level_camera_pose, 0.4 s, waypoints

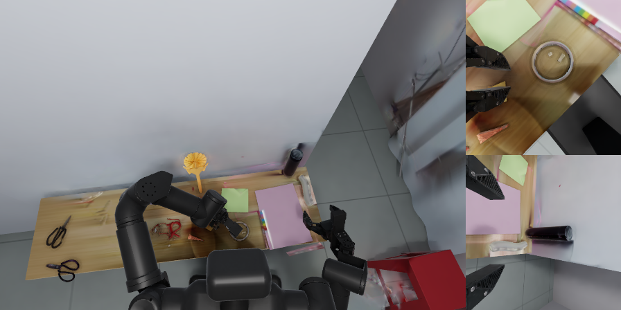R 340 1134 307, -19 57 80, 98 1 22, 108. L -77 1298 277, 2 100 -1, -65 1 -76, 33. Camera 1353, -1 90 44, 100 1 0
R585784327481557580598501522108 L481825319502600499435501424033

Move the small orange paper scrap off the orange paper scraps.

L467825321495600500423497436034
